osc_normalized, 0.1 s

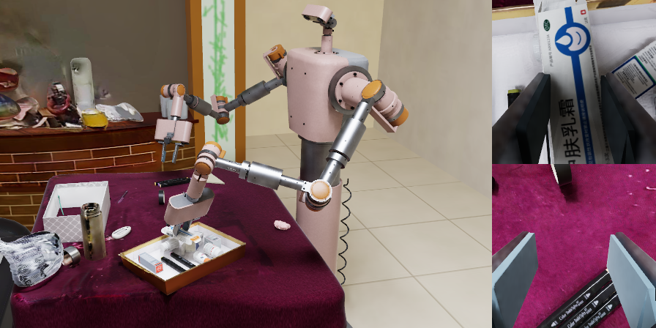R 544 -271 137, 29 39 -88, 82 -58 1, 40. L 625 266 93, 15 -47 -87, -95 -31 0, 27. Camera 945 1739 857, -32 -88 -34, -94 34 0

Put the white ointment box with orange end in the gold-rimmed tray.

[0.000, 0.000, 0.000, 0.000, 0.000, 0.000, -0.03, 0.021, 0.069, -0.050, -0.016, -0.005, -0.065, 0.39]
